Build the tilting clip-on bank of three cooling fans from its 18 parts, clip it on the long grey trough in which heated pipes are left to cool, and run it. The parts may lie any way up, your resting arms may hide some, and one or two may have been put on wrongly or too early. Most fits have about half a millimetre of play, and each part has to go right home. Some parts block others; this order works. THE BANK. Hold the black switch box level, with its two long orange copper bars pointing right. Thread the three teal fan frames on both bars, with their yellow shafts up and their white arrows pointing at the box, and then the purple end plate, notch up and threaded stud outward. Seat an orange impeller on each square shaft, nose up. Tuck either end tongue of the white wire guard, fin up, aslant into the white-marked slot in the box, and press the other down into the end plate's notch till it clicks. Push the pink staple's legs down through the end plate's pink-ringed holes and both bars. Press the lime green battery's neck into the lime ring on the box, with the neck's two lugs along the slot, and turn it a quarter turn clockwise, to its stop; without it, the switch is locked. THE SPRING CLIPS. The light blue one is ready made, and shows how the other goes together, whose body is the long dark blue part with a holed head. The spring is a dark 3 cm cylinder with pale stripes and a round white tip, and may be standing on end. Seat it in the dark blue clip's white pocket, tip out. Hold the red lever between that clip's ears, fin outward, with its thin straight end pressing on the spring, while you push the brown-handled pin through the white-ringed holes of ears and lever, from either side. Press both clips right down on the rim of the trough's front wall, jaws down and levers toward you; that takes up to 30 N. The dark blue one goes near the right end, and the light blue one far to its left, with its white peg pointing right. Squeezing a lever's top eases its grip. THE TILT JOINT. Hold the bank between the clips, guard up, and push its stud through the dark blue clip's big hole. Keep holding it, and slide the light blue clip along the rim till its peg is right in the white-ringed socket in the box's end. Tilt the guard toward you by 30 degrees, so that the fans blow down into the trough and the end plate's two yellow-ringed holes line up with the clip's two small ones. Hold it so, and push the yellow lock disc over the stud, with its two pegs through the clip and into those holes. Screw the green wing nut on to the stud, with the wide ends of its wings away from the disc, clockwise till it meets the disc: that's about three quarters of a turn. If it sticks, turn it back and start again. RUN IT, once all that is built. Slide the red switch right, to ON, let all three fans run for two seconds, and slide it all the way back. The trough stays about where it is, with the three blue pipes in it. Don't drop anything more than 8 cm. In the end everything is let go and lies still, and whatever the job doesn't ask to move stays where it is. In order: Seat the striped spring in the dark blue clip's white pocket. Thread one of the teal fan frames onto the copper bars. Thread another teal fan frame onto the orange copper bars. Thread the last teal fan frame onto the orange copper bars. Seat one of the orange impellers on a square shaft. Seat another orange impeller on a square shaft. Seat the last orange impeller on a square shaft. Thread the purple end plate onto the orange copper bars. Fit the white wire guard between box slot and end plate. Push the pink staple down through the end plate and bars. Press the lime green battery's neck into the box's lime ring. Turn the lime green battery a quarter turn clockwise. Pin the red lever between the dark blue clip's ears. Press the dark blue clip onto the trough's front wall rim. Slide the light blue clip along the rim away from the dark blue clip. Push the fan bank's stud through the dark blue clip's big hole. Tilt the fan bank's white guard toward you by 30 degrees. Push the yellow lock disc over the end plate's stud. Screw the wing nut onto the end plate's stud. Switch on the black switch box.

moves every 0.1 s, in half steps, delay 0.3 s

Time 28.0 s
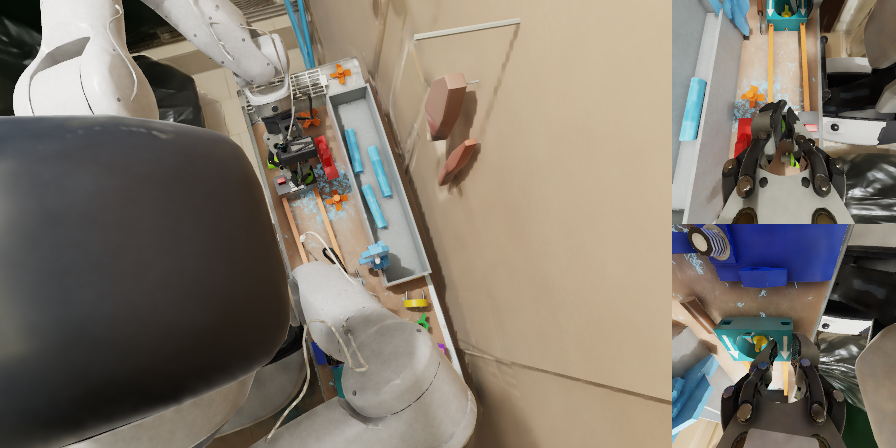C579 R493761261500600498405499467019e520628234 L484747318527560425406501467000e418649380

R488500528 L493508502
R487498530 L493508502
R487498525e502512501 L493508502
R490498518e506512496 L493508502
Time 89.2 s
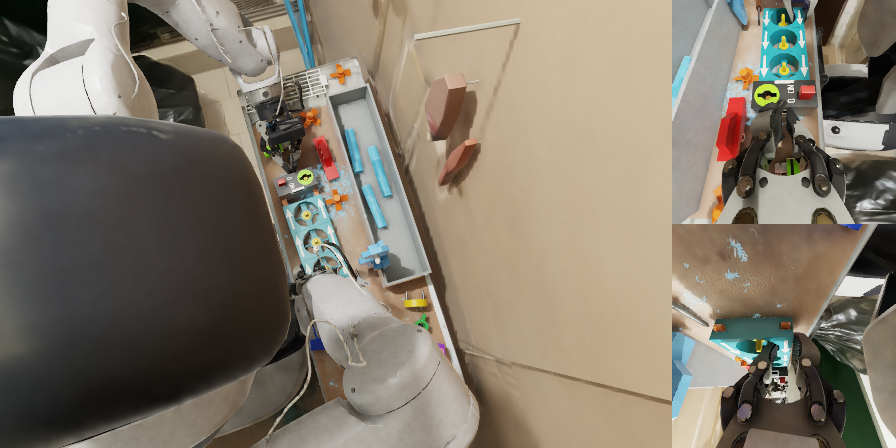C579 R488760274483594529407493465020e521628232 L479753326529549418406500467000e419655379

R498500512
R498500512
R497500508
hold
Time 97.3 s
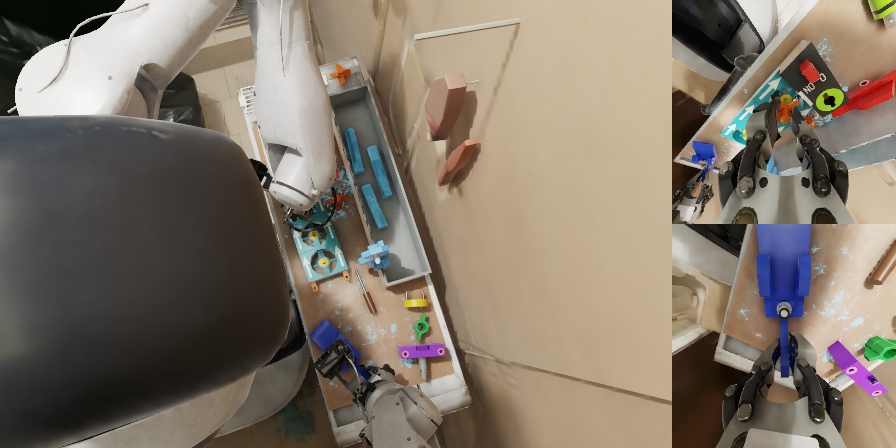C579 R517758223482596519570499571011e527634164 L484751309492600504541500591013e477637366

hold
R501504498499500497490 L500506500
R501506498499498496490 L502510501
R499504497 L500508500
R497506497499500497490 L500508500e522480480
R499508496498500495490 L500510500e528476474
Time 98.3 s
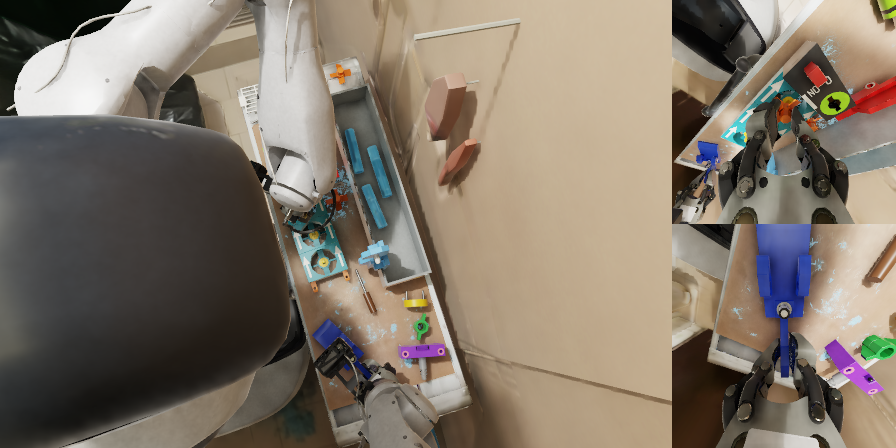C579 R518759224486597519569496572011e527635165 L484753308491600503541501591013e481634362

R497502497 L504512508e510494491
R497502497 L506512508
R497502497 L504512508
L504512508
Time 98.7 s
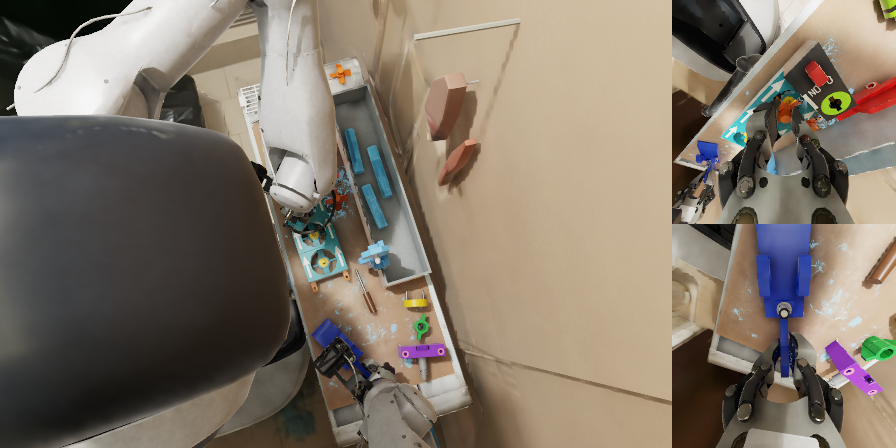C579 R517760224486597519569496572011e527635165 L484753308491600503541501591013e482633361

L504512508
L504512508
L504512508
L504512508
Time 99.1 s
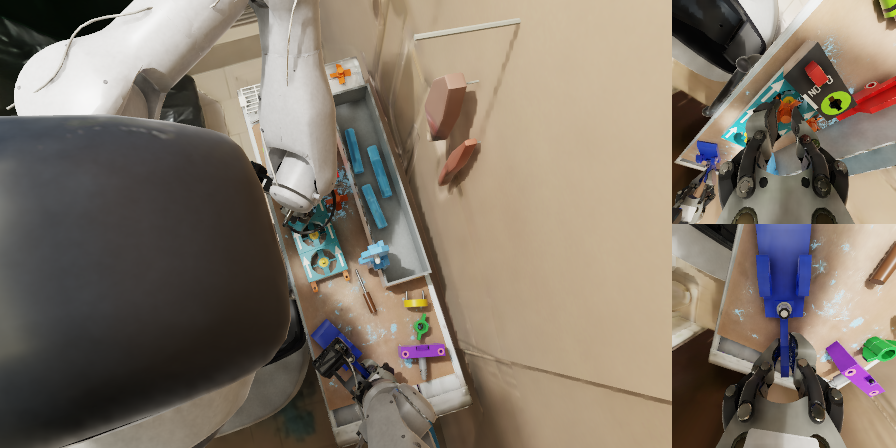C579 R517760224486597519569496572011e527635165 L484753308491600503542501591013e483632361

L504512508
L504512508
L504512508
L504508508
L506504508
L504498508
L504496508e508480490
L502496505e508482490
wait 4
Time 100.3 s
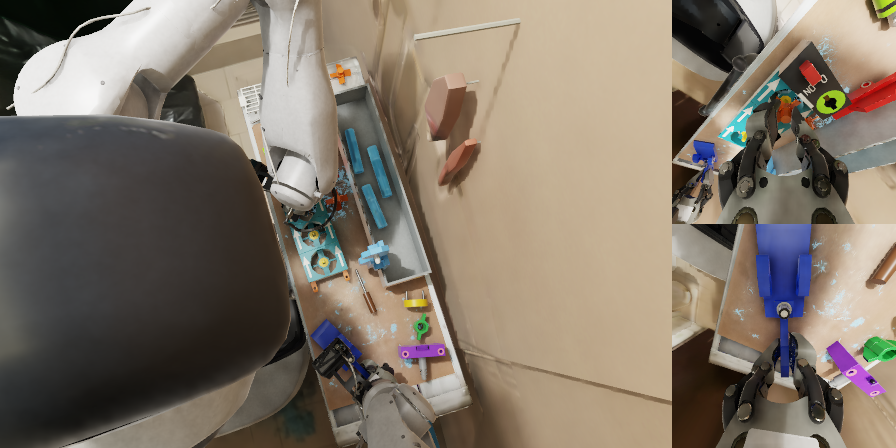C579 R517760223486597519569496572011e527635165 L485752309492600504541500591013e483631360

L500502500
L498502499
L500506500
L500508500
L500510500
L500512500e510498489
L502508501e510494489
hold
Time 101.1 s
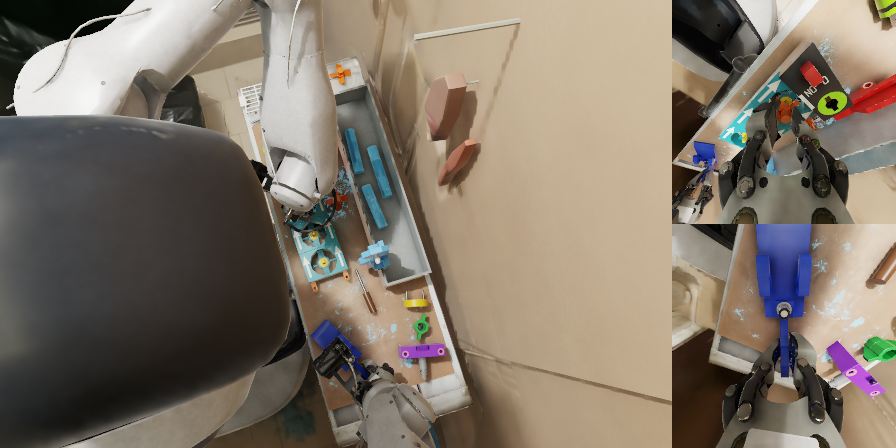C579 R517760223486597519569496572011e527635165 L484753309492600503541500591013e484631359

hold
hold
hold
R500500500500500500514 L502510501
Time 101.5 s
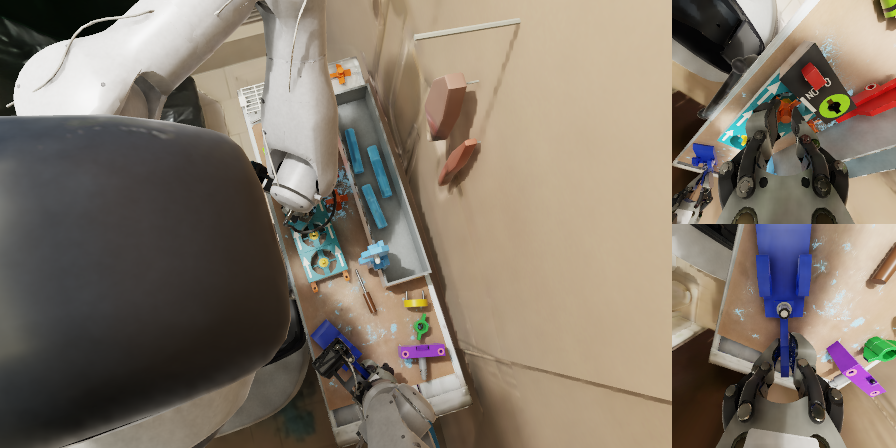C579 R517760223486597519569496572011e527635165 L484754309492600504541500591013e485631358

R500500500500500500514 L500520500
R500498500500500500511 L498516499
L498506499
R502490501
R502482501
R502480501
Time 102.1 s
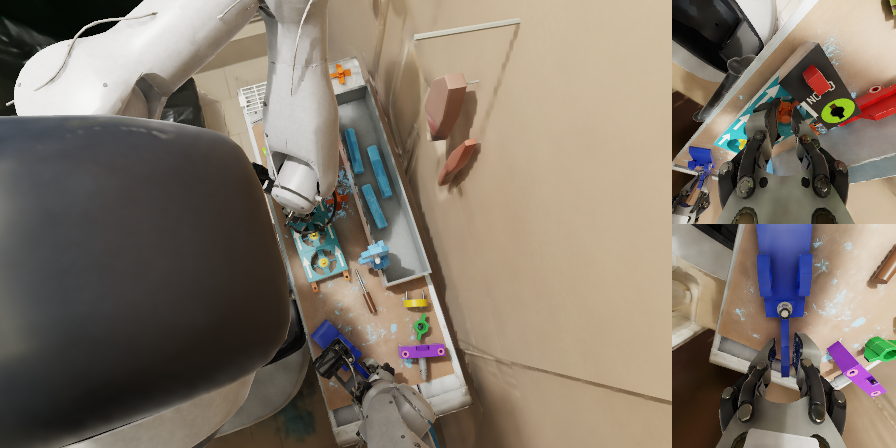C579 R517760223486597518569496572023e527635165 L485757309492600504541500591013e486633357

R502482501
R502486501
R502486501
R502488501
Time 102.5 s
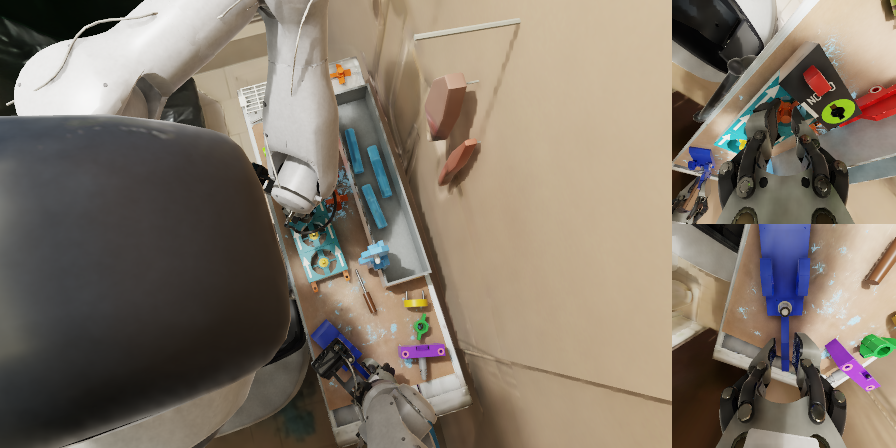C579 R517757223486597518569497572023e526633164 L485757309492600504541500591013e486633357

R502488501
R503488499 Le505490493
R503492499 Le505490493
hold
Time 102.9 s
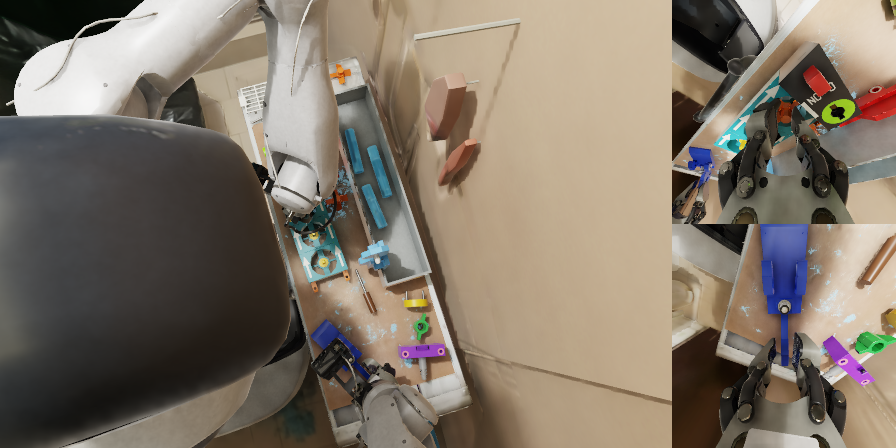C579 R517755224486597518569497572023e526631163 L485757309492600504541500591013e486633357

hold
hold
R518464504512512502500 L502498501498500499514
R533430509523526506500 L501500503498500499509
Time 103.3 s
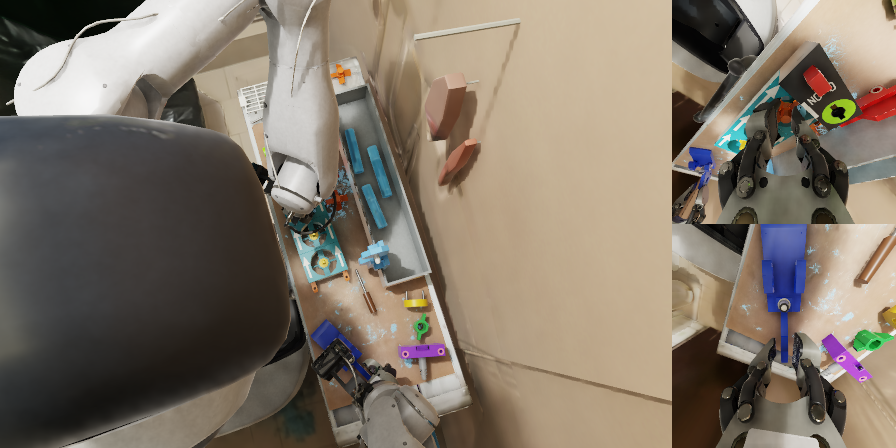C579 R517754223486597518569496572023e524630160 L484757309492600504541500591013e486632356

R557438514535540508507 L499500502500500500506
R567458515541546510507
R573482509540548512500e448544431 L500470500
R573492511543548517500e462550451 L500440500
R567508509543546522500 L526442505499476497500
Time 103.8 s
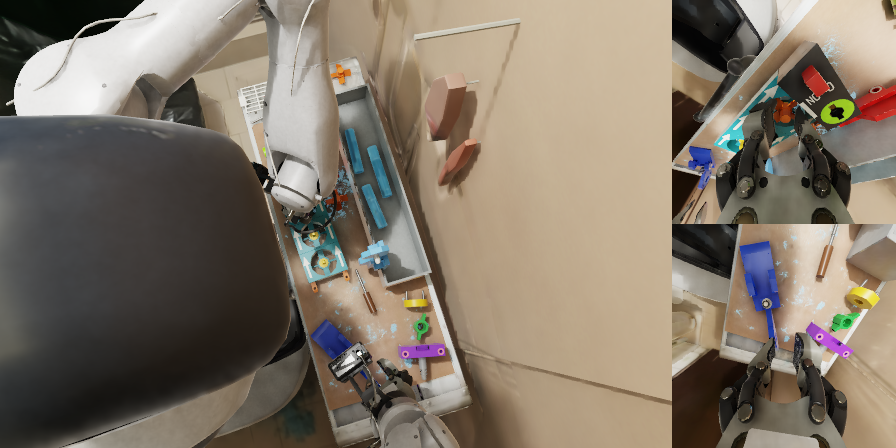C579 R525742226486589543584488552028e516630149 L485757309492600503541500591022e485630357

R568522507543542523500 L547460510499454497500
R554538502534532523500 L559482514499444497505
R542552500525524519500 L562494516501442498505
R525552502515514512500 L557510514501446498500e490522511
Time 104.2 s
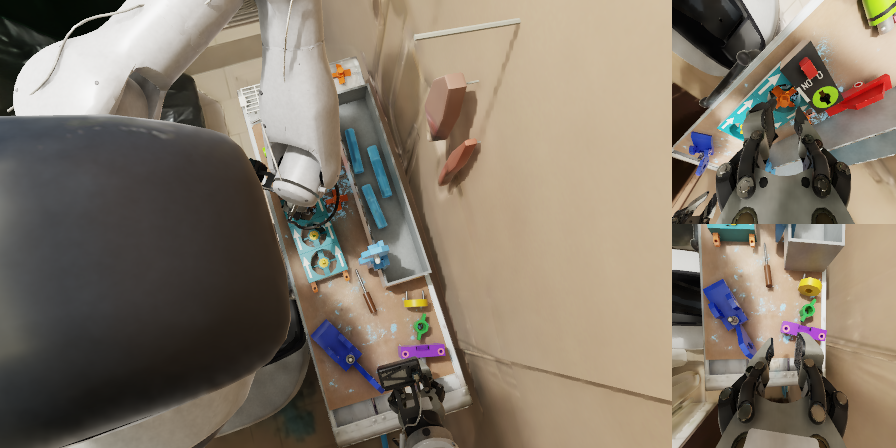C579 R539742230493568573598491518029e512639143 L488747310491600502526501597022e482627361

R513548500507506505500 L553516512499448497500e496522505
R503526503 L538524511500462500500
R501510503 L526528509500474500500
R503500503e495508496 L511520504500488500500
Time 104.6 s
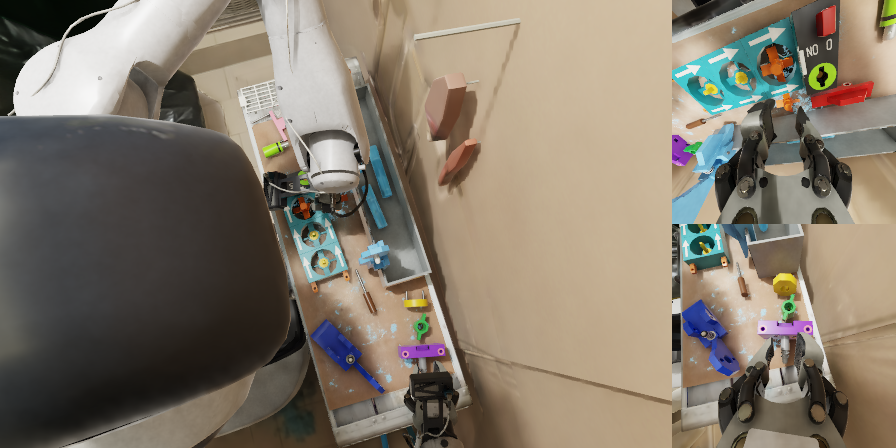C579 R545750230496558582600498506029e516646147 L498747312492600499491500600026e478629364

R504498501e496506494 L502508501e506500496
Le504494495
hold
hold
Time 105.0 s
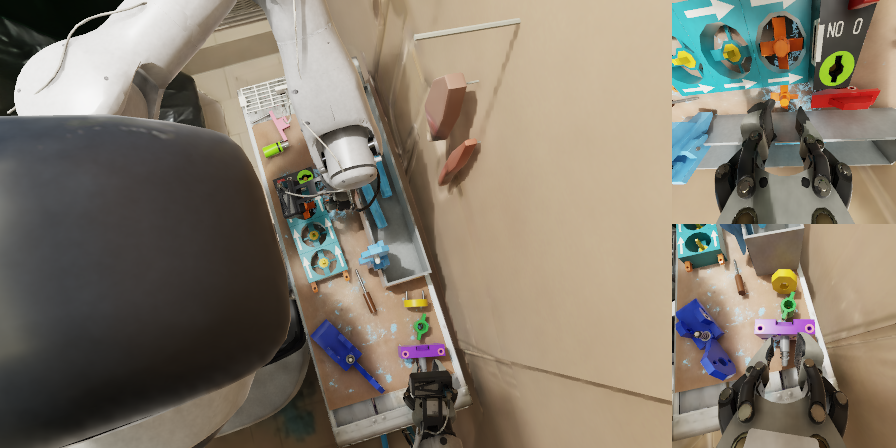C579 R545752230496557582600499506029e517649148 L502751314492600498475500597026e479633365

hold
L502514501
L500524500
L496528501
L496522501e517498483
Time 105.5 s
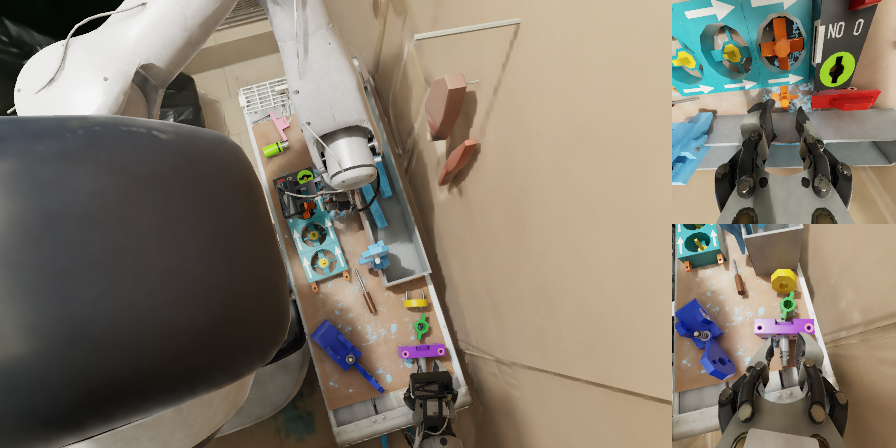C579 R545752230496557582600498506029e517649148 L503752314492600498475500597026e479633364

L497518501e519492481
L501512504
L501512503
L498512499
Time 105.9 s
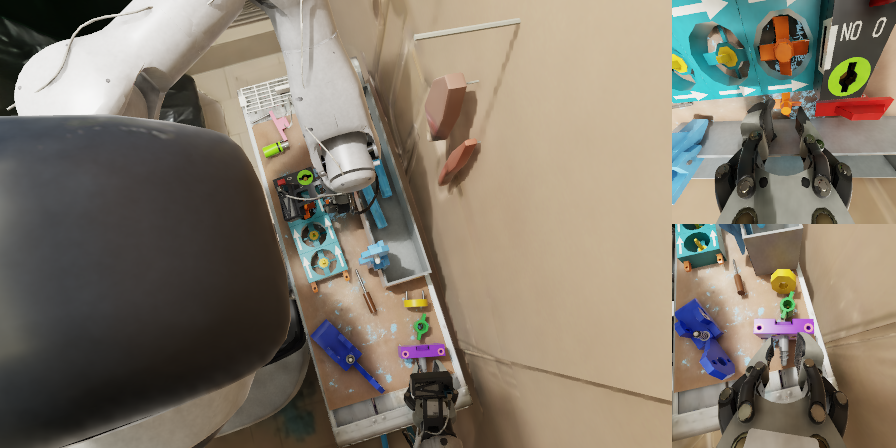C579 R545752230496557582600498506029e516649148 L502757313492600498475500597026e481635362

L497512501
L498512499e514494486
L498510499e514492484
L501504504502502501474
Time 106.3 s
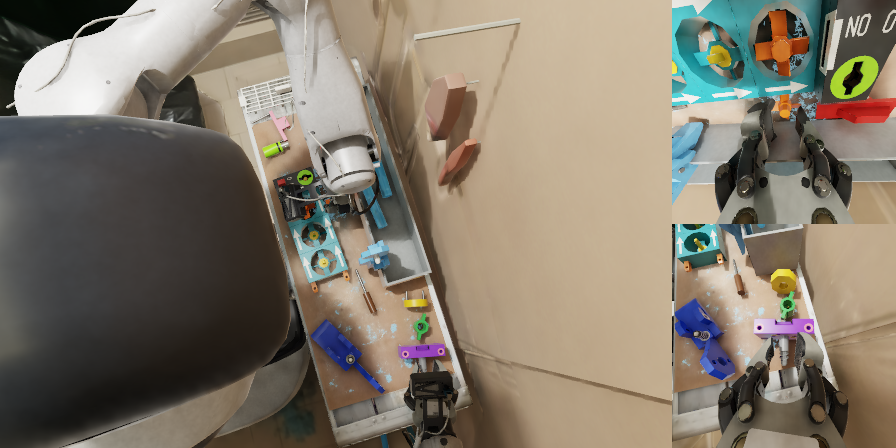C579 R545752230496557582600498506029e516649148 L502759314493600498475500597026e483635360

L501502504500502500474
L502500501500500500485
L500500500500500500487
L500500500500500500487
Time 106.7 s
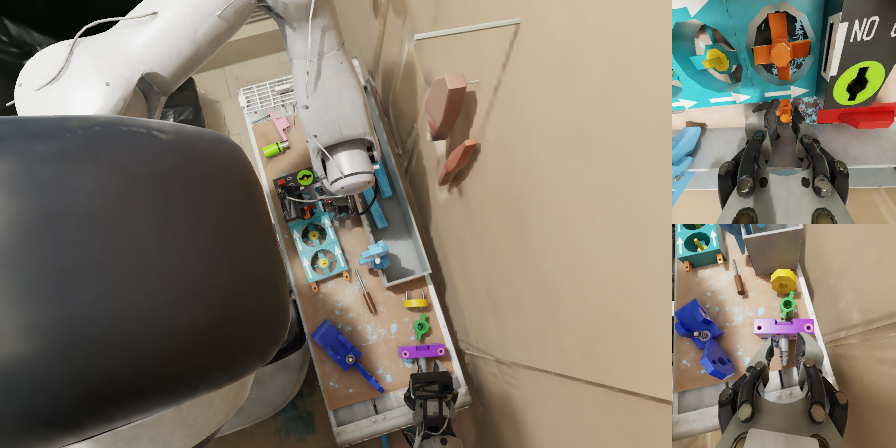C579 R545752230496557582600498506029e516649148 L502760314492600498476500597014e485634358

L500500500500500500487
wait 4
L500480500
L500460500
L499426497
L498402495
L495408483498498499490
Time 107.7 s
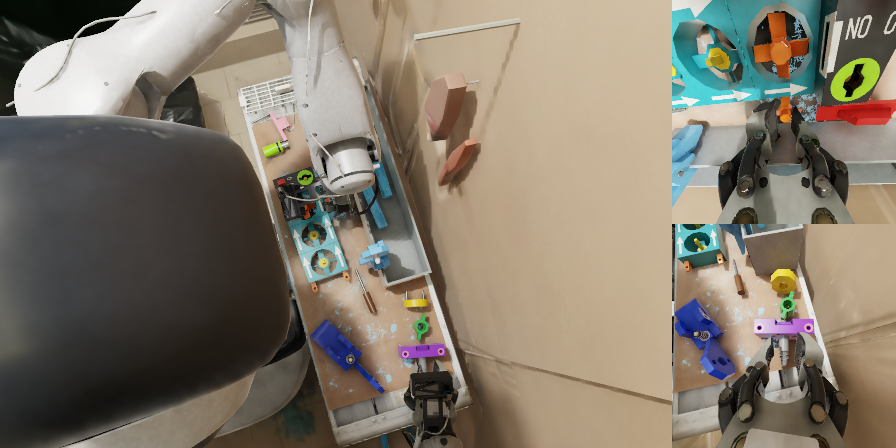C579 R545752230496557582600498506029e516649148 L502758314492600498476500597013e484632359

L490424473499496497490e487440495
L479448463500494500490e501456485
L476466460501494498490
L470482453500494500490
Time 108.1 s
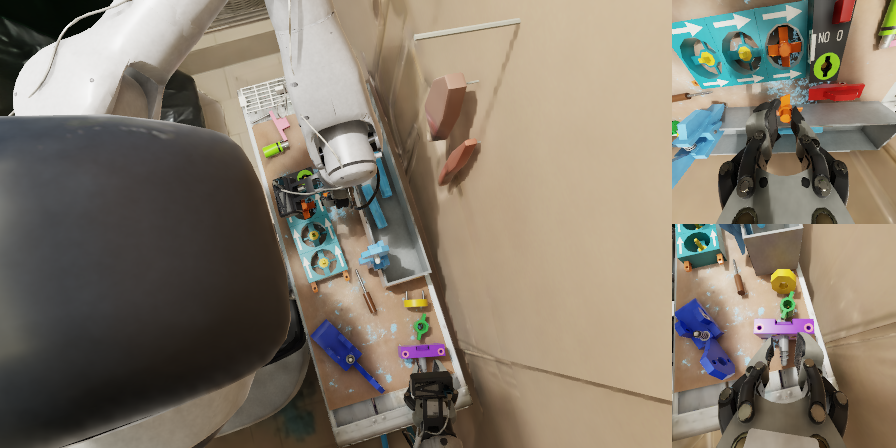C579 R545752230496557582600498506029e516649148 L500739311492600497473501596013e480621361

L467490448500494500490e522494474
L465512443499492502490e537502460
L464528447500494500490
L472544465
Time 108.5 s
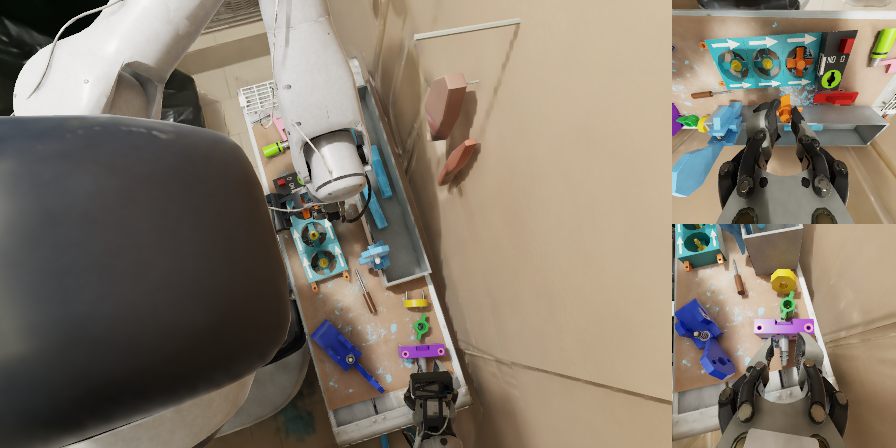C579 R545752230496557582600498506029e516649148 L496735303493600498468500595013e481618359

L481550481499498502490e532522463
L493546495e528510461
L497542503
L497540503
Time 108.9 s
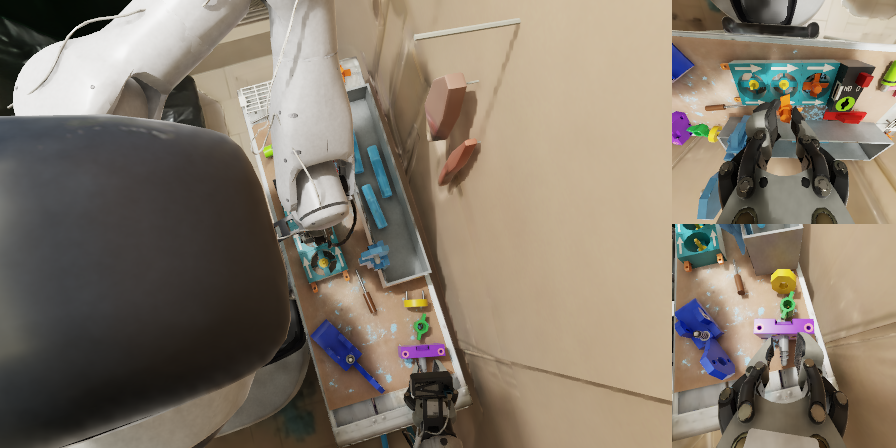C579 R545752230496557582600498506029e516649148 L491742294493600496464501593013e488623352

L497538501
L497524501e509510486
L497508501e506498489
hold
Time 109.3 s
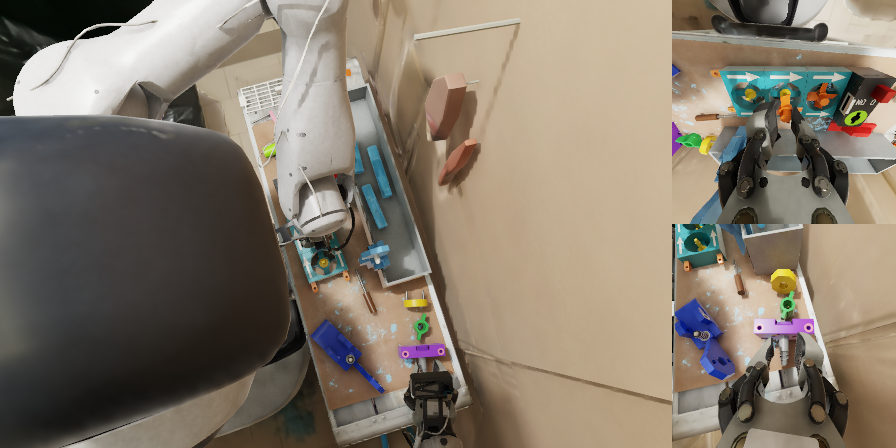C579 R545752230496557582600498506029e516649148 L490750294493600497464500593013e492626347

hold
hold
hold
L499506497499502502490
